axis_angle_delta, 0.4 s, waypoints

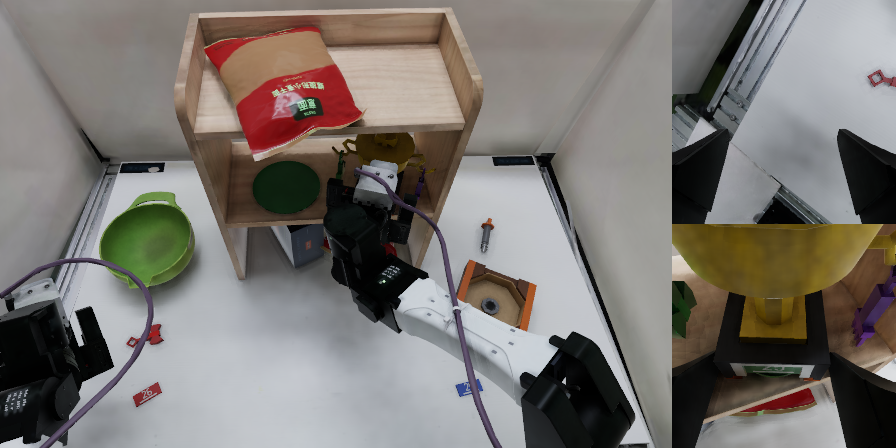R 455 -70 239, 96 -26 -13, -26 -97 1, 88. L 187 437 154, 46 58 -67, 55 -78 -30, 89. Camera 0 11 831, 56 -2 -83, -1 -100 2

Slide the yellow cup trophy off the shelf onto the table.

right position: 0.7 0.0 0.3; rotation: 0.47 -0.88 -0.10 1.0; gripper: 8.9
